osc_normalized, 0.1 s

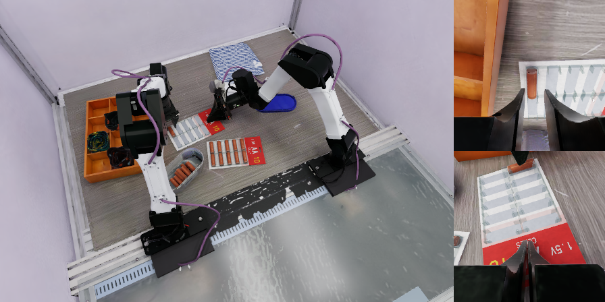R 360 39 21, 12 96 -26, 98 -16 -13, 0. L 384 192 40, 29 0 -96, 8 -100 2, 23. Camera -265 248 873, 47 -21 -86, -42 -91 0

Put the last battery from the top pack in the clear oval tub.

[0.001, -0.002, 0.000, 0.000, 0.000, 0.000, 1.00, -0.013, 0.004, -0.029, 0.006, 0.018, 0.009, 0.51]
